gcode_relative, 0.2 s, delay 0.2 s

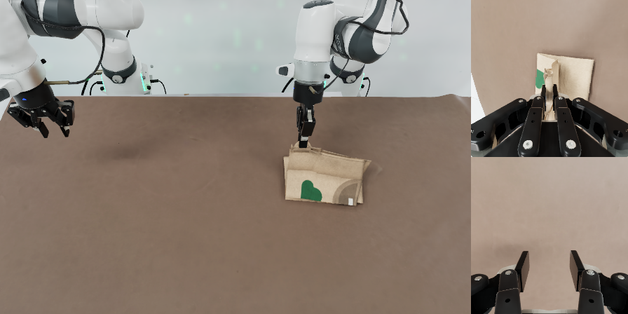R 466 -444 204, 0 1 -100, 4 -100 -1, 46. L 441 171 124, 49 -2 -87, -87 4 -49, 12. Camera 1050 -41 877, -60 3 -80, 3 100 2

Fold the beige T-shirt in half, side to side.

T1 G91 G1 X0.0 Y0.0 Z0.0 A0.0 B0.0 C0.0 S46.0
T2 G91 G1 X-9.3 Y0.5 Z-19.2 A0.0 B-3.1 C-0.2 S0.4
